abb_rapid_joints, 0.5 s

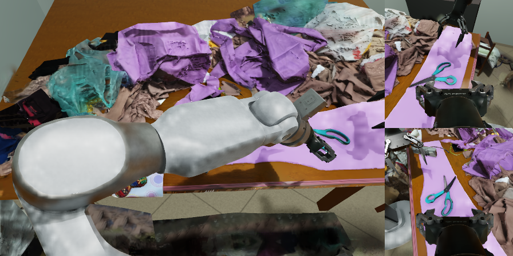R joints -88 -32 30 83 72 -5 -63, 476 -418 129, 27 50 -82, 88 -47 0, 102. L joints 133 71 -94 -98 -109 24 10, 422 -227 135, 8 -74 -67, -99 -15 6, 101. Camera 158 198 709, 55 -13 -82, -23 -97 0
T_ROB_R: MoveAbsJ [-88.5,-31.8,29.8,82.9,72.3,-5.0,-63.2], vmax, fine, tool0;
T_ROB_R: g_MoveTo 101.5;
T_ROB_L: MoveAbsJ [133.3,71.4,-94.2,-98.3,-108.6,23.9,9.6], vmax, fine, tool0;
T_ROB_L: g_MoveTo 101.4;

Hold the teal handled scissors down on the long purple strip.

Stop;
